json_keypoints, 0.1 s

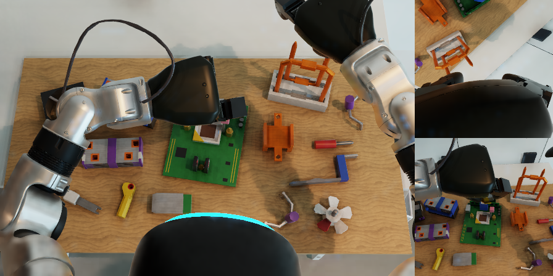R 423 -89 249, 38 25 -89, 47 78 42, 50, tips -32 53 137, -33 111 128, -56 40 57. L 326 25 177, 35 -27 -90, -3 -96 28, 25, tips 2 67 131, 4 98 134, 43 42 57. Camera 0 0 859, 38 4 -92, 9 -100 -1
{"right": {"points": [377.7, -119.4, 355.4, 407.1, -115.9, 234.0, 439.6, -61.8, 263.4], "thumb": [-31.5, 53.2, 136.7], "index": [-32.5, 110.9, 128.3], "middle": [-56.3, 40.4, 56.8]}, "left": {"points": [284.2, 57.8, 284.9, 325.2, 4.1, 183.2, 326.5, 46.9, 170.9], "thumb": [1.6, 67.2, 131.0], "index": [4.4, 98.4, 133.8], "middle": [43.5, 42.1, 57.1]}}

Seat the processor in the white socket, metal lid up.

{"right": {"points": [377.7, -119.5, 355.5, 405.7, -118.5, 232.8, 441.0, -59.4, 264.8], "thumb": [-31.5, 53.4, 136.7], "index": [-32.3, 110.2, 128.2]}, "left": {"points": [292.5, 57.9, 254.3, 341.8, 27.7, 148.6, 342.5, 47.4, 145.3], "index": [4.5, 98.8, 133.9]}}
